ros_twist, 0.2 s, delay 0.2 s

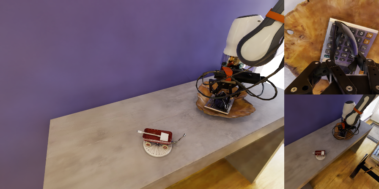R 457 173 52, 0 1 -100, 80 60 0, 48. Camera 146 759 453, 74 -41 -54, -50 -86 -3

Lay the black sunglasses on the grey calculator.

twist: {linear: {x: 0.001, y: -0.001, z: -0.006}, angular: {x: 0.00, y: 0.00, z: 0.00}}
gripper: {position: 0.073}
